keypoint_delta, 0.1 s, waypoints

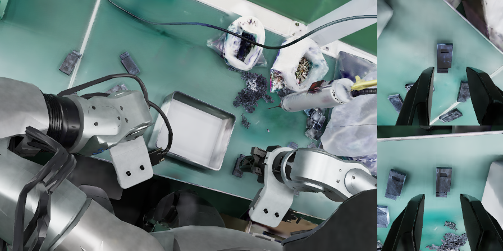R 338 638 -13, -1 100 -2, -94 0 35, 34. L 84 647 49, -1 100 -3, -93 -2 -37, 33. Camera 689, 32 94 8, 95 -32 0

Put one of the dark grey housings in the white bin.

R497505500496500503504500499 L500498503505500506497499503
